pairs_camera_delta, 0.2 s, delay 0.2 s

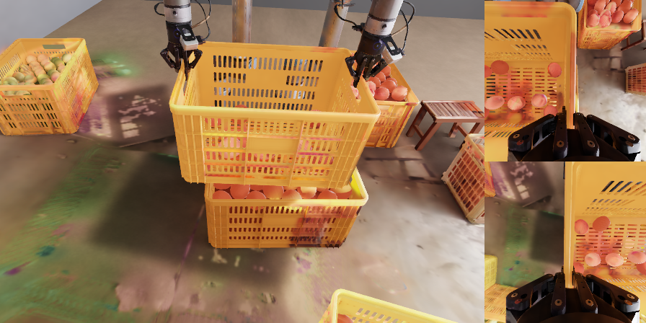R -194 -283 1017, -3 79 61, 100 3 1, 14. L 389 -261 1021, -4 71 70, 100 4 1, 14. Camera 1199, 3 -71 -70

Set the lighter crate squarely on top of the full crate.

R: position x=+73 y=+29 z=-16 rotation rx=-0.4 ry=-1.5 rz=-1.4 grip=-14 | L: position x=+75 y=+14 z=+2 rotation rx=-0.4 ry=-1.4 rz=-1.4 grip=-13
